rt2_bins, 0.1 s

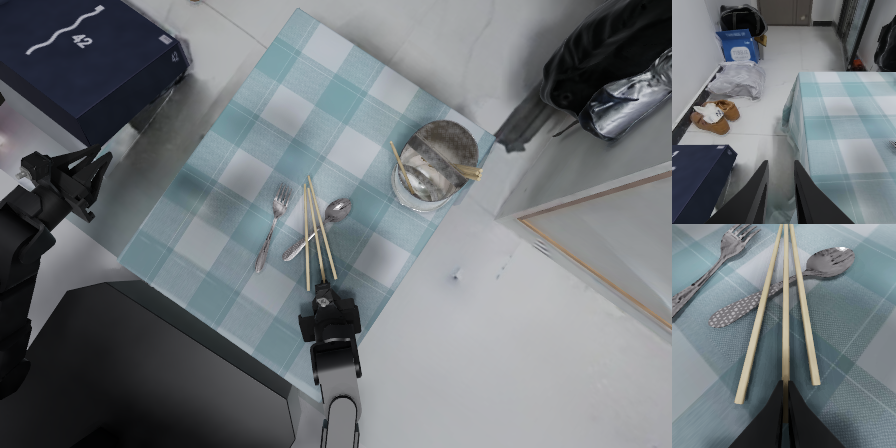R 448 -182 13, 56 49 -67, 66 -75 0, 3. L 443 220 174, 93 -2 -37, -3 -100 0, 19. Camera 486 -180 936, 8 5 -100, 53 -85 0

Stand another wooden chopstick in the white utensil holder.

0 128 128 137 127 127 128 255 128 128 128 128 128 128 205
